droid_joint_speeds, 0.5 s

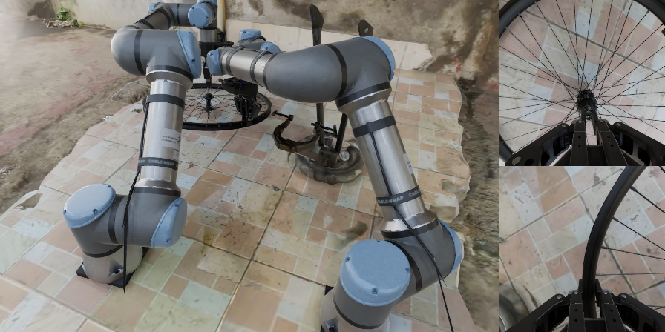R joints -47 -135 -60 -83 97 -103, 613 117 95, -19 -1 -98, 56 82 -11, 22. L joints -79 -141 -41 -99 92 86, 776 327 147, -20 0 -98, -95 -24 19, 14. Camera -400 -177 768, 74 21 -64, 27 -96 0

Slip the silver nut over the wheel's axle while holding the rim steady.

[0.00, 0.00, 0.00, 0.00, 0.00, 0.00, 1.00, 0.00, 0.01, -0.04, 0.04, 0.00, 0.00, 1.00]
